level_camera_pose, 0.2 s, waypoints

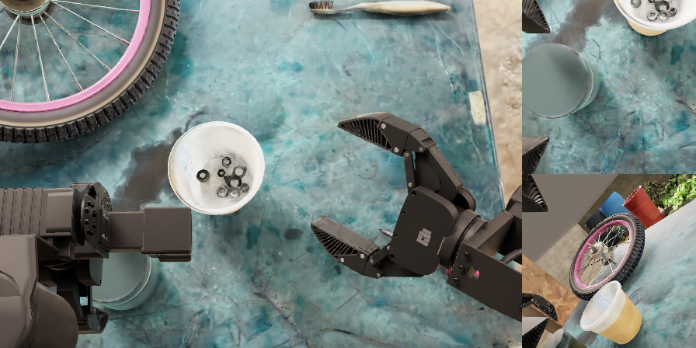R 29 662 201, -78 31 54, -22 67 -71, 108. L -211 781 122, -1 100 -1, 3 -1 -100, 108. Camera 871, -4 96 29, 100 4 0
R507665300422531554478567429108 L447695280499600499503499400108

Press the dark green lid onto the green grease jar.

L445685281500600500502500400108
